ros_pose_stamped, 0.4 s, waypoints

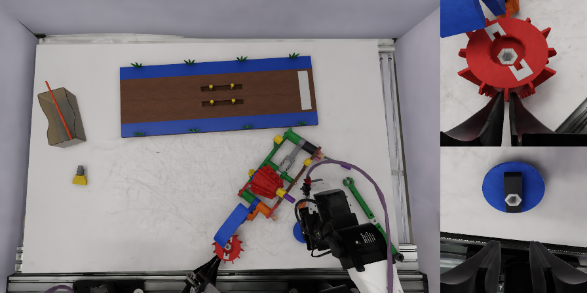R 173 -260 91, 1 0 -100, 20 -98 0, 26. L 104 -5 59, 73 -64 -24, -66 -75 0, 2. Camera 310 -6 841, 13 -1 -99, 0 -100 1
right_pose: {position: {x: 0.1734, y: -0.2602, z: 0.0909}, orientation: {x: -0.995, y: -0.102, z: -0.006, w: 0.002}}
right_gripper: {position: 0.0263}
left_pose: {position: {x: 0.1037, y: -0.0046, z: 0.0590}, orientation: {x: 0.737, y: -0.278, z: 0.576, w: 0.219}}
left_gripper: {position: 0.0024}

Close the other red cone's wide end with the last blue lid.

right_pose: {position: {x: 0.1735, y: -0.2602, z: 0.0909}, orientation: {x: -0.995, y: -0.102, z: -0.006, w: 0.002}}
right_gripper: {position: 0.0261}
left_pose: {position: {x: 0.1036, y: -0.0034, z: 0.0584}, orientation: {x: 0.735, y: -0.278, z: 0.579, w: 0.218}}
left_gripper: {position: 0.0000}
